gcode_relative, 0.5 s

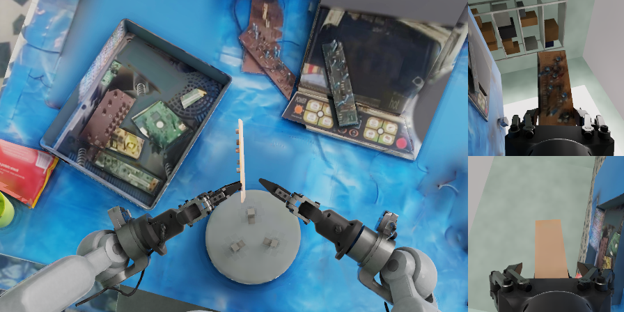R 363 -44 237, 45 89 4, 19 -5 -98, 89. L 352 1 229, 55 -81 20, -28 5 96, 59. Camera 115 -20 1451, 23 3 -97, 11 -99 0

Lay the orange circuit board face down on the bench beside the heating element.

T1 G91 G1 X6.4 Y12.7 Z-1.2 A0.0 B0.0 C0.0 S77.4
T2 G91 G1 X0.0 Y0.0 Z0.0 A0.0 B0.0 C0.0 S18.0
